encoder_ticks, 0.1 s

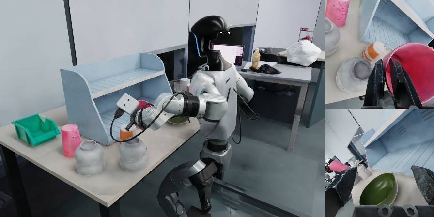R joints 22 -31 -25 -13 63 23 68, 196 -186 131, 66 74 16, 68 -48 -56, 84. L joints 60 58 73 1 -79 51 -67, 137 346 191, 81 -45 -37, -17 -79 59, 8. Camera -343 922 528, 49 -78 -37, -85 -53 0
2302,1695,1762,1896,2765,2310,2818,84,2728,2713,2881,2057,1154,2632,1280,8

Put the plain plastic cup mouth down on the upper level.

2294,1706,1762,1882,2813,2335,2809,84,2694,2686,2841,1986,1096,2641,1325,0
